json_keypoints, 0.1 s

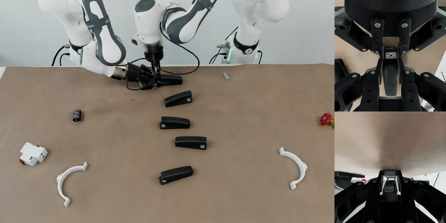R 254 -39 15, -6 84 -53, -100 -8 -1, 29. L 255 -40 56, -1 10 -99, -100 -8 0, 26. Camera 1038 -34 891, -58 3 -81, 3 100 2
{"right": {"points": [261.8, -140.3, 78.6, 279.0, -37.1, 15.0, 229.8, -40.9, 14.7]}, "left": {"points": [255.4, -52.2, 175.5, 231.6, -41.8, 56.1, 277.8, -38.1, 56.2]}}

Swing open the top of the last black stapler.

{"right": {"points": [261.6, -140.7, 79.7, 263.8, -38.9, 15.5, 243.5, -40.5, 15.5]}, "left": {"points": [254.6, -49.9, 176.5, 243.6, -39.3, 57.1, 263.9, -37.7, 57.1]}}
